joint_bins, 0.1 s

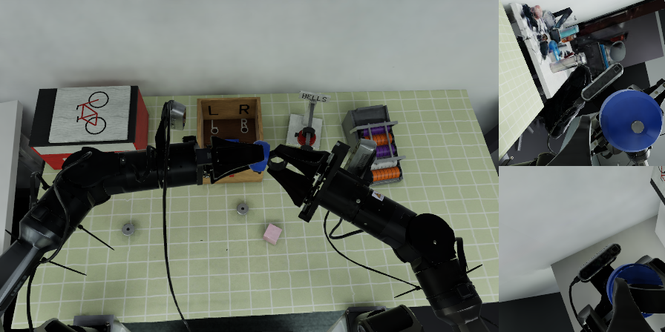R joints 16 52 -46 89 39 26, 236 -85 404, 57 82 -4, -39 23 -89, 30. L joints -31 78 -69 -88 52 21, 237 -37 416, 13 -99 -8, -30 -12 95, 76. Camera -1 -7 909, 41 -6 -91, -5 -100 4

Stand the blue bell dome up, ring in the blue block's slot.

128 128 128 128 128 128 48 128 128 128 128 128 128 194
